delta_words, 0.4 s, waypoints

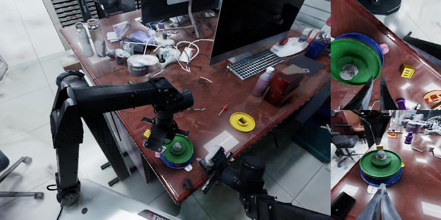R 127 601 277, -70 34 63, 67 0 74, 0. L -2 574 362, -1 100 1, -92 -1 39, 15. Camera 654, 0 75 66, 100 0 0

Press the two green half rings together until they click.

R right 3 down 2 near 5 tipright 1 L right 52 up 8 near 25 tipnear 1 cw 15 tipright 1 open 61
